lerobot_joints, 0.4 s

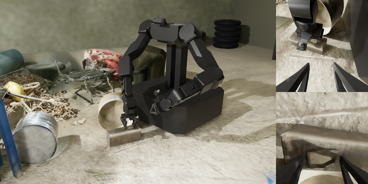R joints -52 -9 107 -30 -56 23 50, 540 59 108, 2 -1 -100, 98 -19 2, 68. L joints 30 -47 -44 73 10 -67 11, 485 230 265, 4 -80 -60, -100 -2 -3, 44. Torso joints 321. Base. Camera 1516 1206 906, -63 -69 -34, -74 68 0
{"right_j1.pos": -51.5, "right_j2.pos": -9.5, "right_j3.pos": 106.5, "right_j4.pos": -29.7, "right_j5.pos": -56.4, "right_j6.pos": 22.6, "right_j7.pos": 49.7, "right_grip.pos": 68, "left_j1.pos": 29.5, "left_j2.pos": -47.2, "left_j3.pos": -44.4, "left_j4.pos": 72.9, "left_j5.pos": 10.0, "left_j6.pos": -67.1, "left_j7.pos": 11.3, "left_grip.pos": 44, "t1.pos": 321.1, "forward.pos": 0.0, "left.pos": 0.0, "turn_left.pos": 0.0}

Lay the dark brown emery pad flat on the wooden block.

{"right_j1.pos": -51.4, "right_j2.pos": -9.4, "right_j3.pos": 105.9, "right_j4.pos": -29.8, "right_j5.pos": -56.2, "right_j6.pos": 22.8, "right_j7.pos": 49.7, "right_grip.pos": 72, "left_j1.pos": 29.5, "left_j2.pos": -47.2, "left_j3.pos": -44.4, "left_j4.pos": 72.9, "left_j5.pos": 10.0, "left_j6.pos": -67.1, "left_j7.pos": 11.3, "left_grip.pos": 45, "t1.pos": 321.1, "forward.pos": 0.0, "left.pos": 0.0, "turn_left.pos": 0.0}
